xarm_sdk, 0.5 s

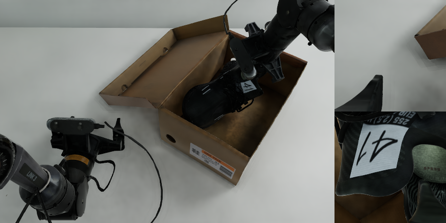R 541 -184 109, 36 8 -93, 85 37 36, 29. L 406 187 47, 95 -3 -33, -3 -100 0, 100. Camera 34 32 581, 61 -2 -79, 0 -100 2
right.set_servo_cartesian([540.6, -184.0, 108.5, 158.7, 4.0, 112.1])
right.set_gripper_position(246)
left.set_servo_cartesian([405.5, 187.1, 47.5, -179.2, -71.0, -2.7])
left.set_gripper_position(850)

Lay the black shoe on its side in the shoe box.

right.set_servo_cartesian([516.6, -219.3, 108.0, 165.3, 8.1, 111.9])
right.set_gripper_position(277)
left.set_servo_cartesian([405.6, 187.0, 46.8, -179.1, -71.0, -2.7])
